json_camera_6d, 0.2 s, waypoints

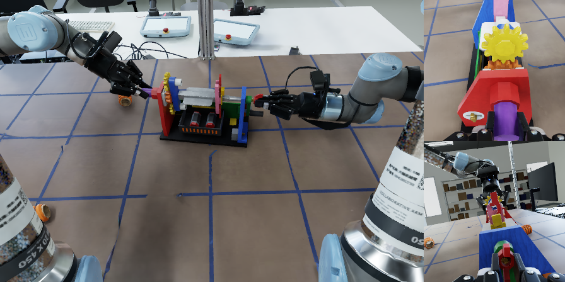R 138 -115 706, -99 -10 12, 15 -65 74, 19. L -202 -151 738, 76 49 43, -16 78 -61, 27. Camera 612, -2 -65 -76
{"right": {"position": [0.138, -0.115, 0.706], "rotation": [-0.006, -0.753, -0.658, 0.153, -0.651, 0.743], "gripper": 0.019}, "left": {"position": [-0.202, -0.151, 0.738], "rotation": [0.630, -0.394, -0.670, -0.159, 0.778, -0.607], "gripper": 0.027}}

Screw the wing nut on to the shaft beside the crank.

{"right": {"position": [0.138, -0.115, 0.705], "rotation": [0.074, -0.981, -0.180, 0.135, -0.169, 0.976], "gripper": 0.000}, "left": {"position": [-0.201, -0.152, 0.738], "rotation": [0.630, -0.396, -0.669, -0.159, 0.777, -0.610], "gripper": 0.000}}
